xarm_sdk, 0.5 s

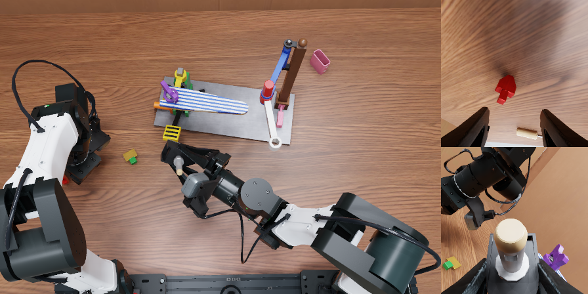R 257 107 188, 56 83 5, 61 -46 64, 40. L 265 369 73, -15 37 -92, -58 -78 -22, 43. Camera 27 32 912, 33 -1 -95, -2 -100 0
right.set_servo_cartesian([256.7, 106.6, 188.2, 85.2, -49.7, 149.6])
right.set_gripper_position(363)
left.set_servo_cartesian([264.5, 369.0, 72.6, -166.3, 19.5, -32.0])
left.set_gripper_position(393)

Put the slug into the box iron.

right.set_servo_cartesian([256.7, 106.7, 188.3, 85.2, -49.7, 149.6])
right.set_gripper_position(0)
left.set_servo_cartesian([251.5, 376.2, 80.8, -161.5, 0.7, -15.5])
left.set_gripper_position(398)
